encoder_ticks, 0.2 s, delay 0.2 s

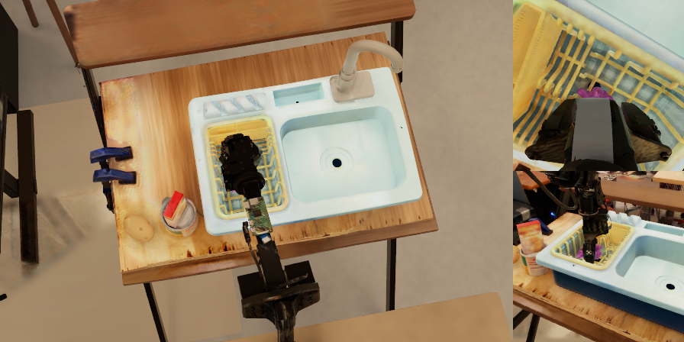R joints 4 16 3 0 67 64, 365 22 59, 1 0 -100, -87 -49 0, 50. Camera 0 51 1253, 30 -5 -95, -16 -99 0
2091,2234,2082,2044,2809,2781,50

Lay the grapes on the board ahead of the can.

2091,2235,2082,2044,2806,2781,0
